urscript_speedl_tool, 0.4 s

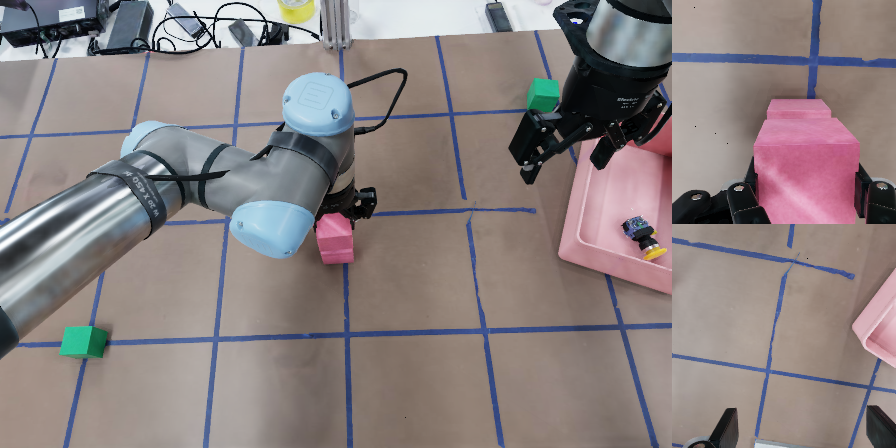R 249 468 274, 2 99 -16, 98 2 21, 87. L -41 673 302, 0 100 -1, 100 0 7, 57. Camera 794, -5 91 41, 100 5 0

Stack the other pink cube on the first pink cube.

speedl(in_tool([0.000, 0.000, 0.000, 0.00, 0.00, 0.00]), a=5) # right
rq_move(0) # right
speedl(in_tool([0.004, -0.001, 0.030, 0.00, 0.00, 0.00]), a=5) # left
rq_move(204) # left
